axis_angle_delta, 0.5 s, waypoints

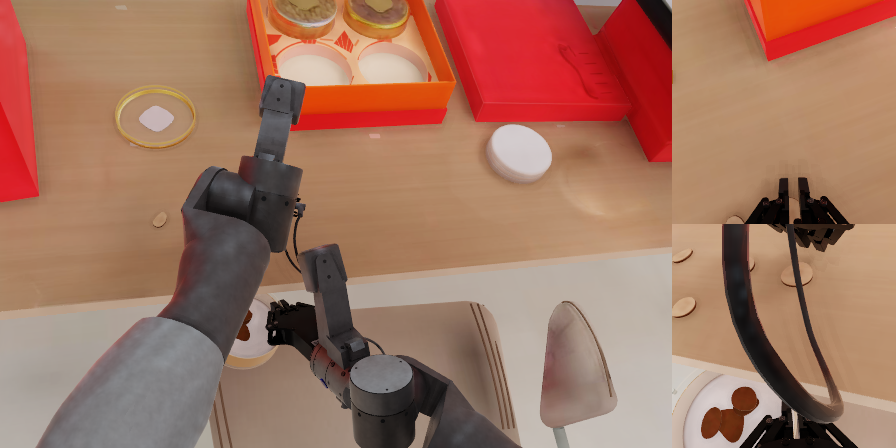R 482 -45 -56, 77 9 -63, 0 -99 -14, 4. L 610 -73 23, 47 -32 -82, -55 -84 1, 9. Camera 209 148 708, 41 -36 -84, -43 -89 18

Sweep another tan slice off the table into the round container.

right position: 0.0 0.0 0.0; gripper: 0.0
left position: 0.2 0.1 -1.1; rotation: 0.82 -0.21 0.53 0.7; gripper: 1.0
